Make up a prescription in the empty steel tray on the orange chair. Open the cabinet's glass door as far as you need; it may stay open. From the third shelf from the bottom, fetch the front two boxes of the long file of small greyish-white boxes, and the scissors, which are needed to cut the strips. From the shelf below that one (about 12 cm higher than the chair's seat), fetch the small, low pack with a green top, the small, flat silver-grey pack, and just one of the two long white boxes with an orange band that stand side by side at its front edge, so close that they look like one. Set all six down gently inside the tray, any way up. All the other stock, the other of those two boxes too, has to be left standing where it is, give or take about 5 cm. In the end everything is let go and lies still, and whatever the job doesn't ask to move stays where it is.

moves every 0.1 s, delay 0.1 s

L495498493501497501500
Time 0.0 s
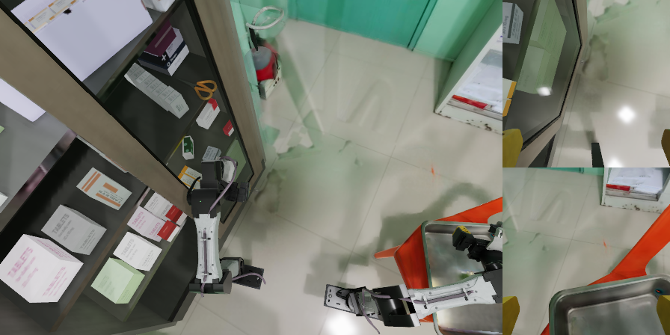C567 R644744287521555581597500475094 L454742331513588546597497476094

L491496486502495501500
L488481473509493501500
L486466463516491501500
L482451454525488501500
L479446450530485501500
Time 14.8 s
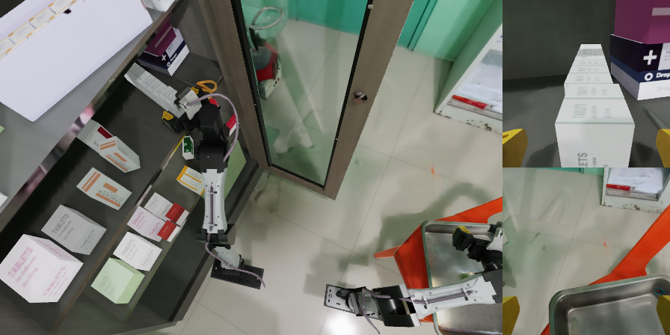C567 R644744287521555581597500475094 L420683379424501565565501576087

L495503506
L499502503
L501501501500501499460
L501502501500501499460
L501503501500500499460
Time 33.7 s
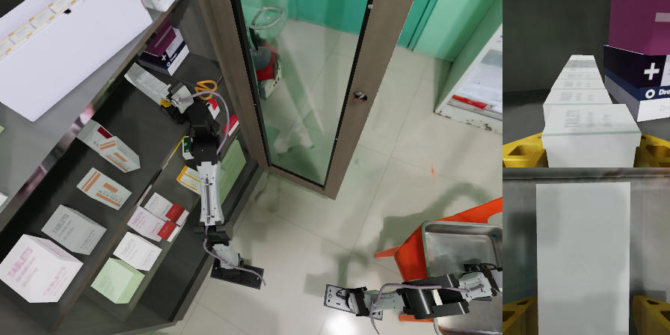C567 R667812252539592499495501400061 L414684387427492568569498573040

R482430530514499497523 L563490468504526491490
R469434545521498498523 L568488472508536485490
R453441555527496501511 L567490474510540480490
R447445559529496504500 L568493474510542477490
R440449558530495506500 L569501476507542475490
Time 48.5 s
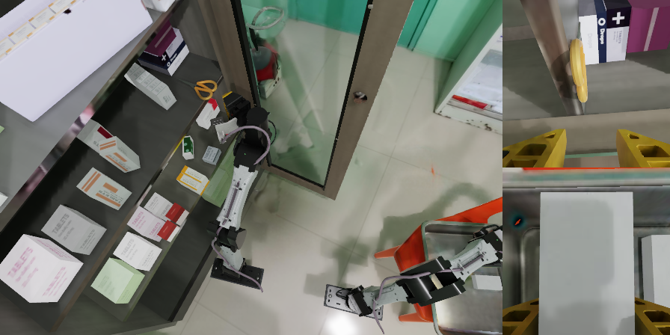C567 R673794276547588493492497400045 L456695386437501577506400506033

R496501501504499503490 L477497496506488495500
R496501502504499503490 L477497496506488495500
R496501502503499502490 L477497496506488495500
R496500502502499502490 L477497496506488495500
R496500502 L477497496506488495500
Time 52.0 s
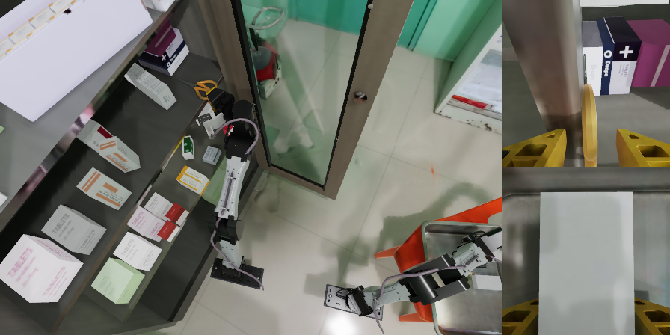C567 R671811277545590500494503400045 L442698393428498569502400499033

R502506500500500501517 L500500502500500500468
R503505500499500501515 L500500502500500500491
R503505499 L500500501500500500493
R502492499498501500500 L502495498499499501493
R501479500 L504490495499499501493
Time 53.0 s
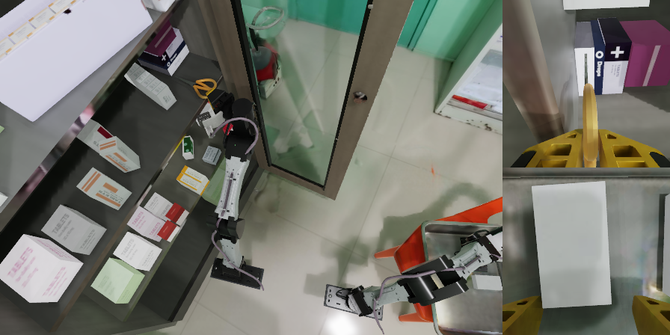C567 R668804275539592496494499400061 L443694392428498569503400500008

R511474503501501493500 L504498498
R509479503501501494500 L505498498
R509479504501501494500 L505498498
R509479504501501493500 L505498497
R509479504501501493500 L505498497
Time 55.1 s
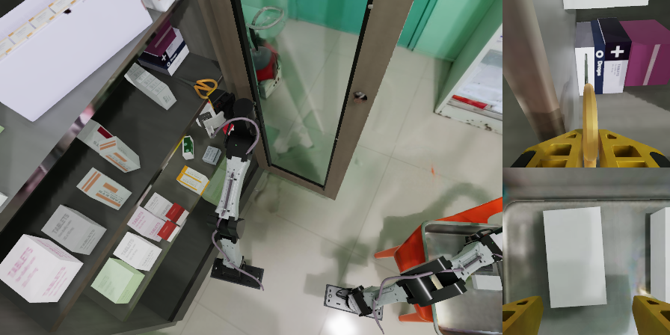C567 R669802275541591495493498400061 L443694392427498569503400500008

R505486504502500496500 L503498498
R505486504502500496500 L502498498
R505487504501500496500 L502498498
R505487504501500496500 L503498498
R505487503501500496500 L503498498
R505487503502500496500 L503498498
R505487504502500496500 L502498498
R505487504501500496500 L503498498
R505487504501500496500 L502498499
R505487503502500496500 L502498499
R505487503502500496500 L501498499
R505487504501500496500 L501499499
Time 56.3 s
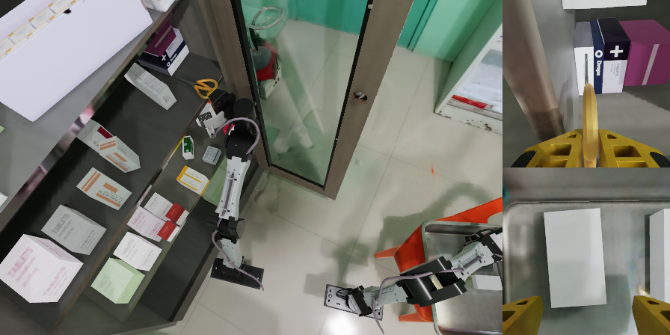C567 R669801275542591495493498400061 L443694392427498569503400500008

R504487504501500496500 L502499499
R505487504502500496500 L502499499
R505487503502500496500 L501499499
R505487503501500496500
R505487504501500496500 L502499499
R505487504502500496500 L502499499
R491491510502492501500 L507501494
R478496516502482506500 L512503489498500500493
R464488522503471508500 L528501476499509499493
R455482527504462508500 L539496462501517497493
R450476531505457506500 L546491442501526497493
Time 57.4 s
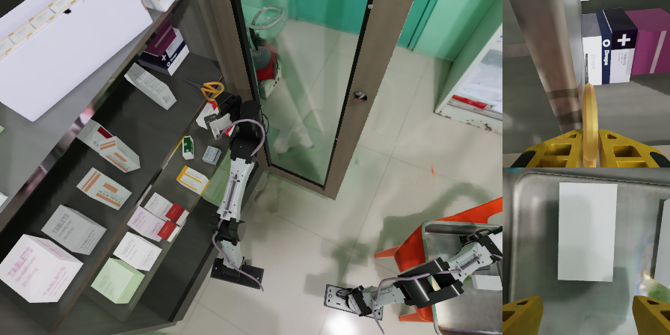C567 R663800277536593502508499400061 L450697389430500572504400504008

R448475532506453505500 L550494432497534498493
R444479532506452504500 L546499430492539504493
R443483531506451504500 L543501432488543509493
R441486531507451504500 L541511441485544513493
R441487530508451503500 L541520449485545515493
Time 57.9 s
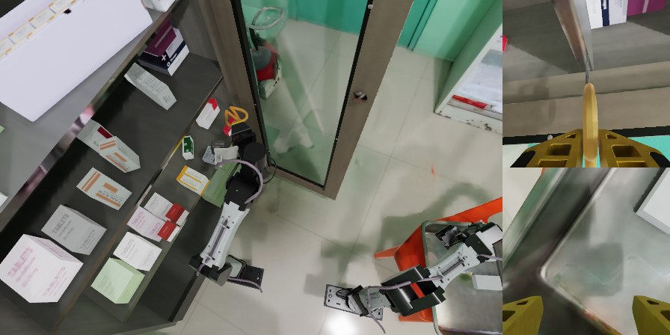C567 R643791285522595522558505419061 L466696361467508594512402513008

R440488528509451503500 L542534458484546517493
R439489527510451502500 L544544461483546518493
R439490526512451502500 L545551464483546517493
R438490525513452502500 L543555465483546516493
R437490524515452502500 L545559466483547515493
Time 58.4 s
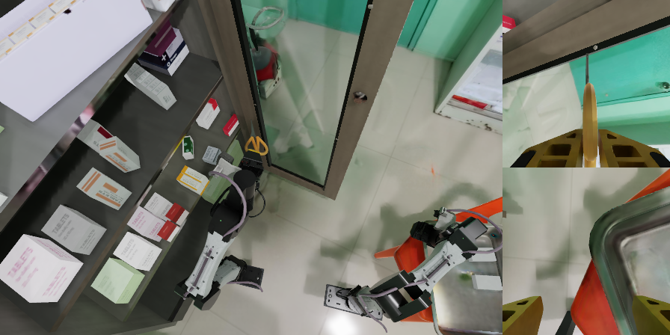C567 R621787293500593536593514465061 L479710344515531594542412522008

R437490523516453502500 L544562468483547514493
R437490520517453502500 L546566471483547511493
R436490518518454503500 L546568473482548509493
R436489516519454503500 L545569475482549505493
R436489515520455503500 L544569475481549501493
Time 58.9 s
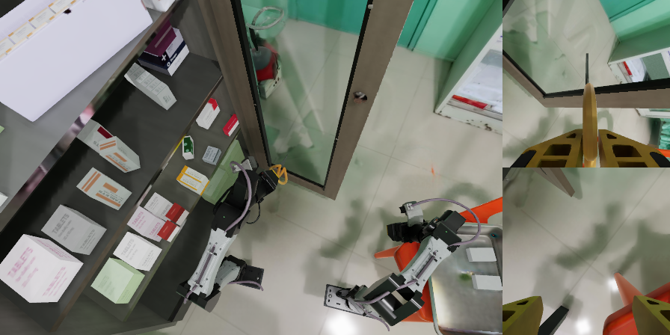C567 R595784300471586542594518529061 L495738333554561558569428511008

R437488513522456504500 L543564473482549495493
R437488511523457505500 L542558472483549490493
R438488509524458505500 L543551469485548484493
R439488507524459506500 L543546466485547479493
R442488505524461506500 L541539466487543474493
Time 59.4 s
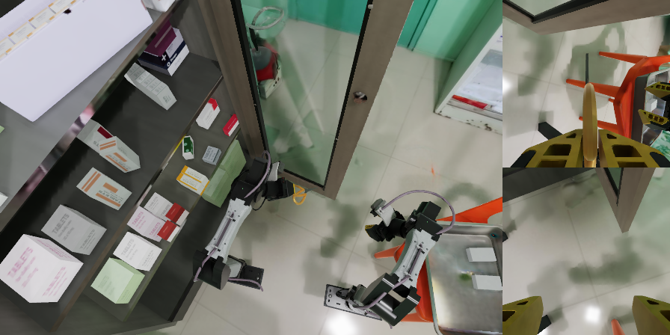C567 R575781304448577538567510573061 L509762327574567508567426493008

R445489505523462506500 L539533466489540471493
R450495505520469506500 L533526468490532472493
R455500506516475506500 L529519471492525475493
R466506504508485506500 L520511478493517481493
R475508502503492505500 L514507483494511486493
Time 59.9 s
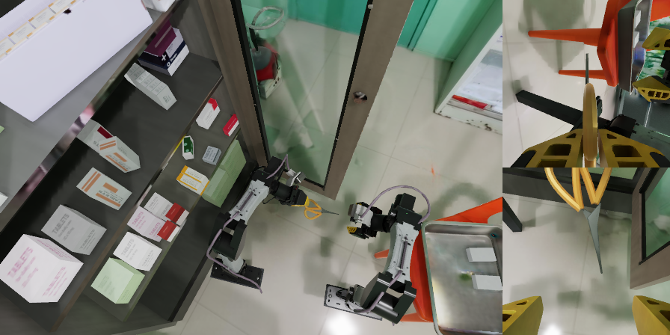C567 R557779306432568528531491595061 L522779319582546466543411483008

R484507500500497505500 L507501488496506490493
R489504499499499505500 L504495490497504492493
R492501500499499505500 L503494492497502493493
R492500500499499505500 L502495492497502494493
R492500500499500504500 L502495492496502495493
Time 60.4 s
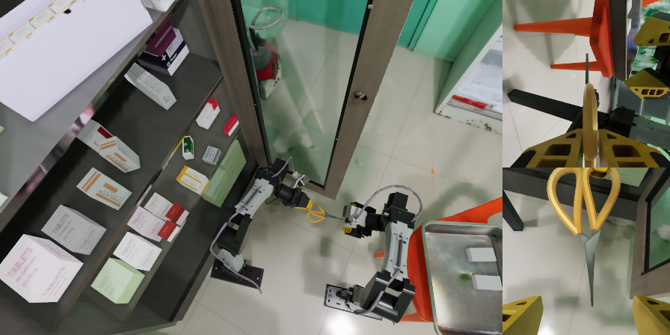C567 R554781306431567527526489596061 L524781318582541460537409482008

R492500500499500504500 L502496492496502495493
R492500500499499505500 L502496492496501495493
R493500500499499505500 L502495493496501495493
R493500500499499504500 L502496492495501495493
R493500501500499504500 L502496492495501496493
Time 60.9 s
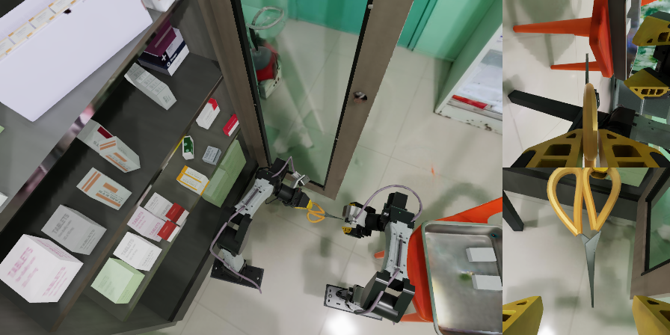C567 R554781306431567526526489596061 L524781318582541460536409481008

R493500501500500504500 L502496492495501496493
R493500500499499504500 L502496492495501496493
R493500500499499504500 L502496492495501496493
R488504504501500506500 L501496496497500497493
R484507509502500508500 L500498500499499499493
R475513509501499511500
R469516509500499512500
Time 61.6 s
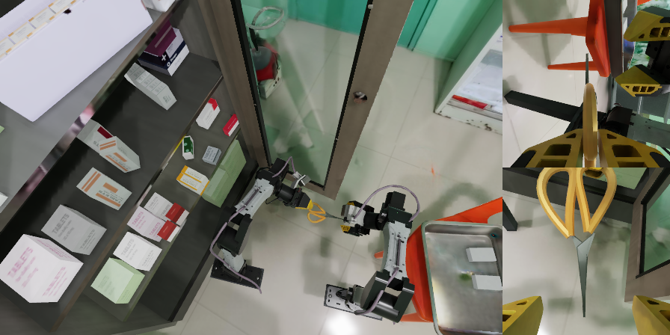C567 R552783309430566529526485595061 L525780317583539460534408481008

R469518505497499512500
R471518501494499511500
R475519500492500507500
R478521499492501504500 L498500499
R481519497492500503500
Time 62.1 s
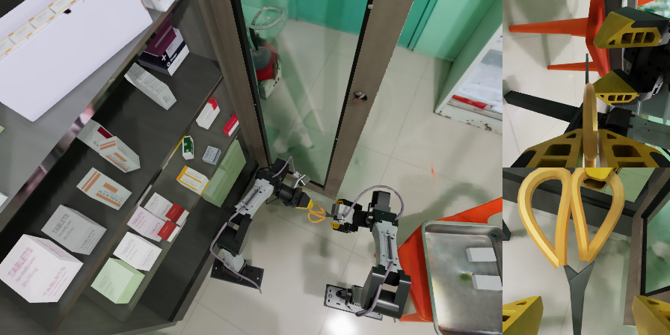C567 R543790313427561530524483595061 L525781317583539460535408483008

R483518494492500503500 L499498499
R488513494493500503500 L500498499
R491509494494500503500 L500498499
R494507496495500503460 L499498500
R494506496496499503460 L499498500
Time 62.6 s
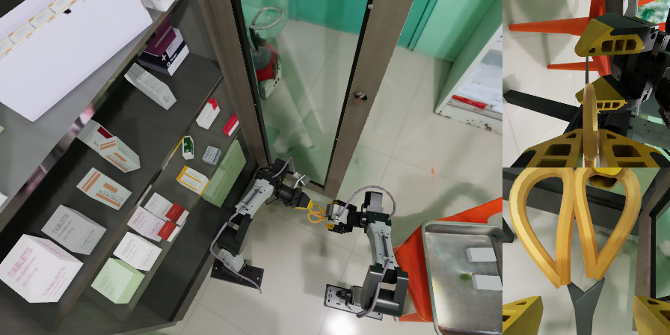C567 R540793312427562528525486596051 L525781317583539460535408483008

R494506496496499503460 L499498500
R494506496496499503478 L499497499
R494506496497499503481 L499497499
R494506496497499503481 L499497499
R494506496497499503481 L499498499
R496503498498500503490 L500497499
R498500500499500502490 L500497499
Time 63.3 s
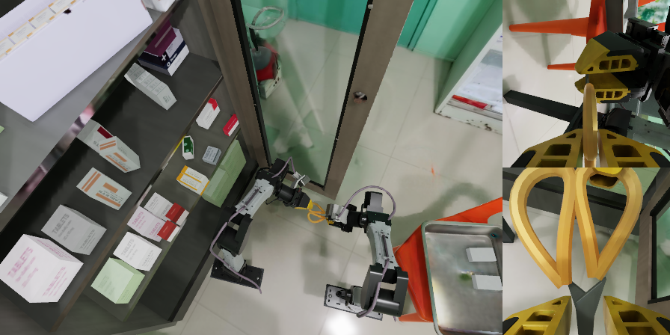C567 R540793312427562528525487596020 L525781318583539460535408483008

R498500500 L499497499
R498500500 L499497499
R498500500 L499497499
R498500500 L499497499
R498500500 L500497499
R498500500 L500497499
R498500500 L499497499
R498500500 L499497499
L499497499
L500496499
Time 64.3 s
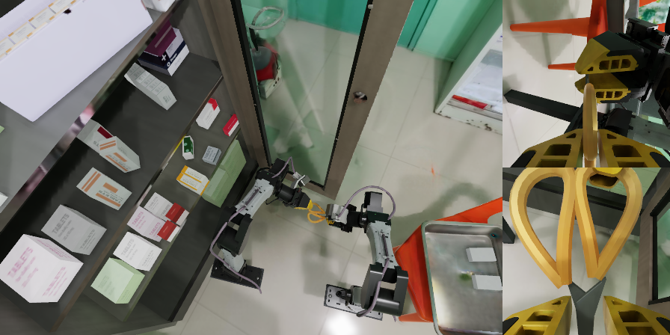C567 R540793312426562527525487596020 L525781317583540460536408483008

L500496499
L500496499
L499496499
L500497500501500499533
L500497500500500499533
L490492503501501499521
R499498500 L480486507
L466484521509498505500
L455485535517496511500
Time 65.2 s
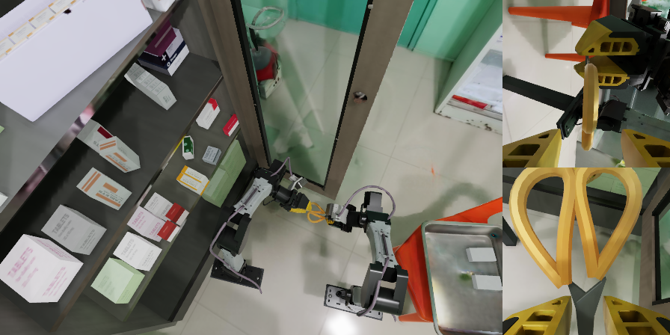C567 R539793312426561527526489596020 L520779316581540457539409490039

R507489498502499500490 L453499536519490522527
R514479495502499501490 L455510532519485530527
R536478494497511498490 L456510526518480534512
R559480498495523493490 L452509521515476536500
R570490490488534492490 L451511518513473537500
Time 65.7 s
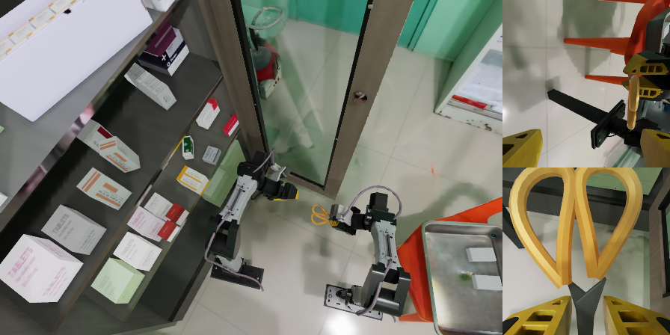C567 R545791308426562526532498595020 L506778327573565481562424480066

R573499482482541492490 L451512518513472537500
R573502477480545494490 L449511518514470535500
R572504473479546495490 L447509519515469534500
R574499472481547495490 L445506518516468533500
R577494472483548495490 L444504519517467532500
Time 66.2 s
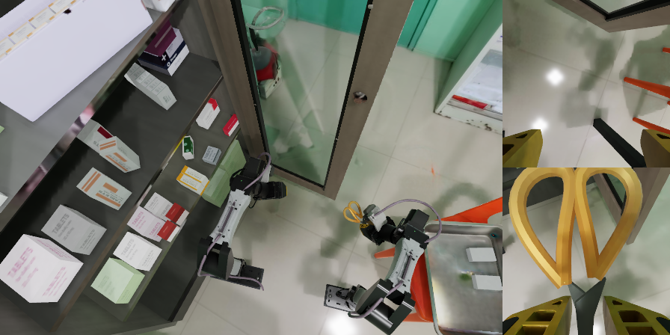C567 R576788301454574548581512558020 L489780334540590518591460496066

R578492468485549494490 L442501518518466531500
R579491466487550494490 L441499517519465530500
R578491460487551494490 L440496516521464530500
R578491456487551494490 L439493514522464529500
R576492450487551495490 L438489511523464529500
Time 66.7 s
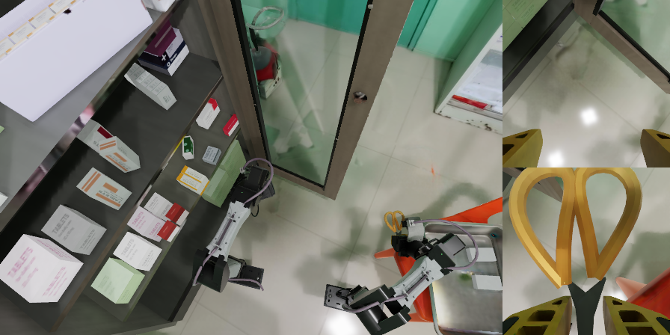C567 R605788287489584553599516494020 L472782339500589546596487526066

R574492445488552496490 L438486509524464528500
R572492440489552496490 L439484507525465529500
R570493436489553497490 L440484504525465529500
R567494431490553497490 L442481500526466530500
R566494427491554496490 L444478498528467530500
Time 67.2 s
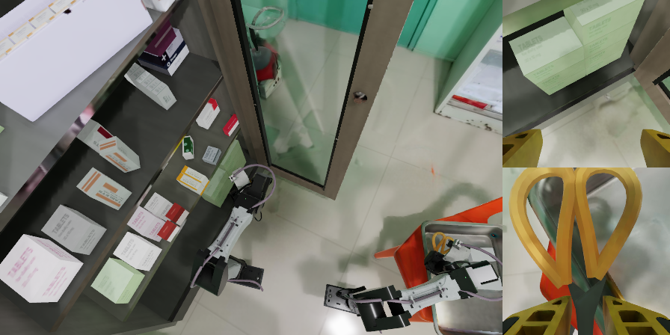C567 R629786269520589541578511439020 L456781342460571558582500557066

R562495423492554496490 L446476495528468531500
R558496420493554496490 L447476492526469532500
R552499422494551495490 L450479493522473530500
R548500424494549495490 L453483495517478528500
R537506436495540496490 L459489493508483521500
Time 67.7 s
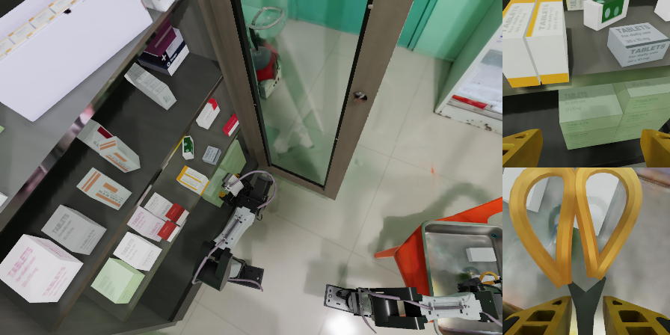C567 R652788243541590515525505403020 L441777343427537557560494580066

R529512445495532497490 L466495491498488517500
R515513462495520498490 L477497492495492513500
R507513474495512500490 L485497492495494511500
R502507482495507500490 L489496492495495510500
R498507485495506501490 L490495493497495509500
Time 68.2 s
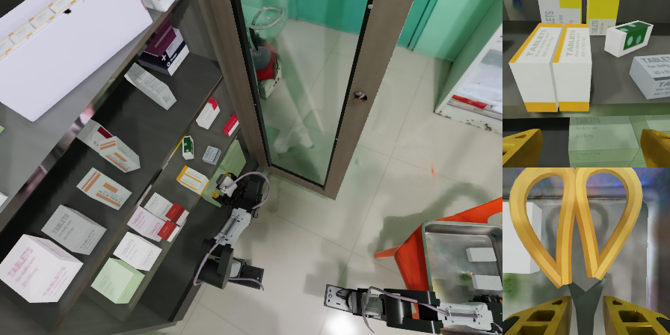C567 R661793231546589503498505400020 L433777343419527553553495584066

R498506485495505501490 L490495493497495508500
R498505485495505501490 L490495493497495508500
R498504486495504501490 L490495493498495507500
R498504486495504501490 L490495493498495507500
R498504486495504501490 L490495493498494507500
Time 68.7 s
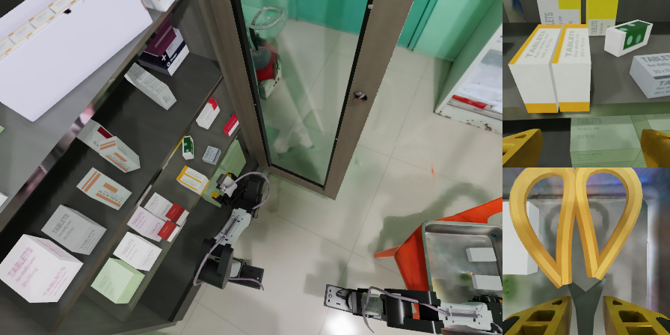C567 R661793231546589503497505400020 L433777343419526553554497584066

R498504486495504501490 L490495493499494507500
R498504486495504501490 L490494494499494507500
R499503487496504501490 L491494494499495507500
R499502491497503501490 L491494494500495507500
R500501495 L490494494500494507500
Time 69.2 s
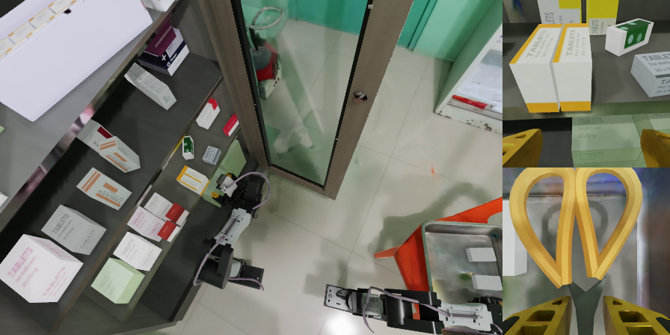C567 R661794228546589498494501400020 L433777343419526553554498584066

R500500497 L490495493498494507500
L490494493498494507500
L491494494499494507500
L491493495500494506500
L491493494500494506500
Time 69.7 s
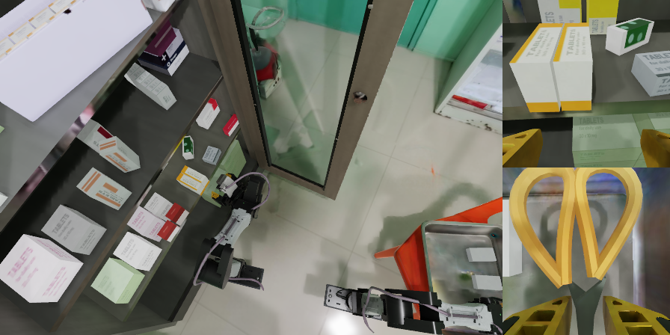C567 R661794227545589497493500400020 L433778343419527552554499584066

L491493495500495506500
L491492496501495506500
L491492495500495506500
L491494494499494507500
L491494494499494507500
